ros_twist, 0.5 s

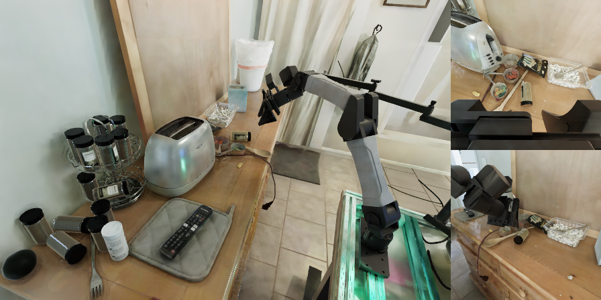R 484 -259 116, 77 26 -58, 39 -91 11, 68. Camera 233 592 511, 37 -76 -54, -89 -46 4

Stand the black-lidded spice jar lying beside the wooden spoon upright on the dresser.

twist: {linear: {x: 0.002, y: -0.006, z: -0.005}, angular: {x: 0.00, y: 0.00, z: 0.01}}
gripper: {position: 0.068}
